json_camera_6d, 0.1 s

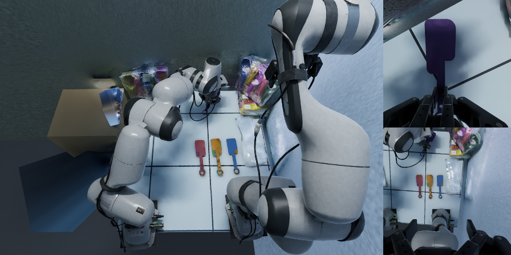R 299 -135 719, 1 48 88, 100 -7 3, 90. L 105 -141 1352, 1 49 87, 90 38 -22, 15. Camera 1183, -1 -48 -88
{"right": {"position": [0.299, -0.135, 0.719], "rotation": [-0.072, -0.874, 0.481, 0.997, -0.067, 0.029], "gripper": 0.090}, "left": {"position": [0.105, -0.141, 1.352], "rotation": [0.440, -0.786, 0.434, 0.898, 0.379, -0.225], "gripper": 0.015}}

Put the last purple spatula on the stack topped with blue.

{"right": {"position": [0.299, -0.135, 0.719], "rotation": [-0.072, -0.874, 0.481, 0.997, -0.066, 0.028], "gripper": 0.090}, "left": {"position": [0.128, -0.092, 1.317], "rotation": [0.337, -0.826, 0.452, 0.941, 0.293, -0.167], "gripper": 0.000}}
